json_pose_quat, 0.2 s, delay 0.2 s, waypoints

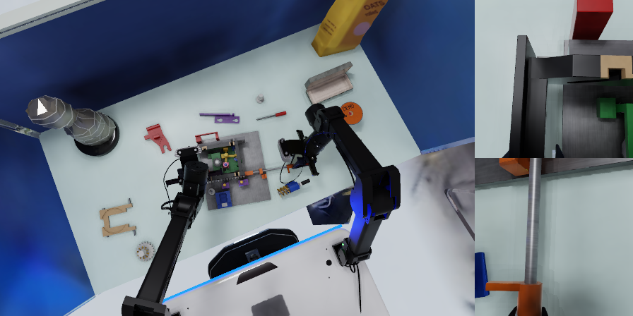R 325 -257 27, -27 52 -81, 88 -19 -42, 14. L 438 53 59, 54 -10 -83, -19 -98 -1, 22. Camera 284 -35 968, 14 -6 -99, -37 -93 0
{"right": {"position": [0.325, -0.257, 0.027], "rotation": [0.307, -0.772, -0.556, -0.044], "gripper": 0.014}, "left": {"position": [0.438, 0.053, 0.059], "rotation": [0.022, 0.953, -0.093, 0.288], "gripper": 0.022}}

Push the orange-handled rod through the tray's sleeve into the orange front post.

{"right": {"position": [0.328, -0.243, 0.028], "rotation": [0.322, -0.769, -0.551, -0.039], "gripper": 0.000}, "left": {"position": [0.437, 0.048, 0.061], "rotation": [0.038, 0.952, -0.096, 0.290], "gripper": 0.021}}
